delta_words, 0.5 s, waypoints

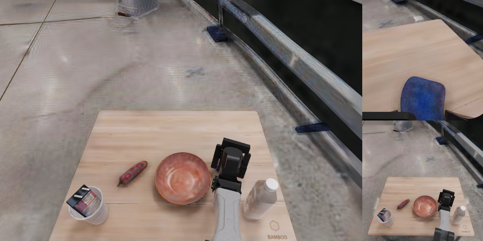R 189 729 408, 30 50 81, 94 1 -35, 74. Camera 741, 0 75 66, 100 1 0

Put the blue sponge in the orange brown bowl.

R right 2 down 31 near 4 tipnear 2
